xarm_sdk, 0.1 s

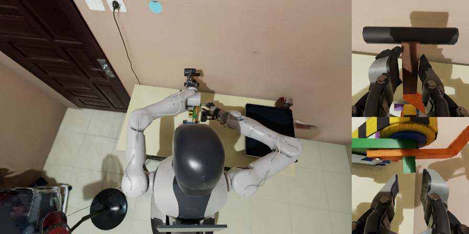R 489 -133 169, 57 66 -48, 68 -6 73, 32. L 639 -51 272, 84 -9 -53, -7 -100 6, 23. Camera 26 56 1227, 34 1 -94, -1 -100 -1
right.set_servo_cartesian([489.1, -133.2, 169.1, 123.1, -28.8, 121.8])
right.set_gripper_position(228)
left.set_servo_cartesian([638.6, -51.2, 272.0, 173.3, -57.6, 2.0])
left.set_gripper_position(164)

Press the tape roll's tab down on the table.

right.set_servo_cartesian([481.8, -163.1, 150.7, 128.2, -26.4, 124.9])
right.set_gripper_position(147)
left.set_servo_cartesian([628.7, -49.8, 277.4, 174.4, -59.7, 1.0])
left.set_gripper_position(0)
